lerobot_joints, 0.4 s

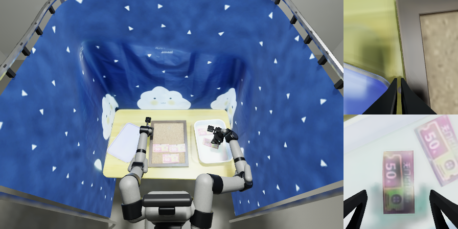R joints -23 55 -17 -90 -2 19 -74, 503 -337 92, 14 40 -91, 94 -35 -1, 76. L joints -24 -3 0 -66 -3 63 -8, 615 164 19, 45 -5 -89, -13 -99 -1, 5. Camera -112 -25 1343, 56 0 -83, -2 -100 -1
{"right_j1.pos": -22.5, "right_j2.pos": 55.2, "right_j3.pos": -16.5, "right_j4.pos": -89.7, "right_j5.pos": -2.3, "right_j6.pos": 18.8, "right_j7.pos": -73.7, "right_grip.pos": 84, "left_j1.pos": -24.2, "left_j2.pos": -3.5, "left_j3.pos": 0.0, "left_j4.pos": -66.4, "left_j5.pos": -2.9, "left_j6.pos": 62.9, "left_j7.pos": -7.9, "left_grip.pos": 5}

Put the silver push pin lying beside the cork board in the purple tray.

{"right_j1.pos": -22.5, "right_j2.pos": 55.2, "right_j3.pos": -16.5, "right_j4.pos": -89.7, "right_j5.pos": -2.3, "right_j6.pos": 18.8, "right_j7.pos": -73.7, "right_grip.pos": 85, "left_j1.pos": -24.4, "left_j2.pos": -3.3, "left_j3.pos": 0.0, "left_j4.pos": -66.2, "left_j5.pos": -2.9, "left_j6.pos": 62.6, "left_j7.pos": -8.1, "left_grip.pos": 4}
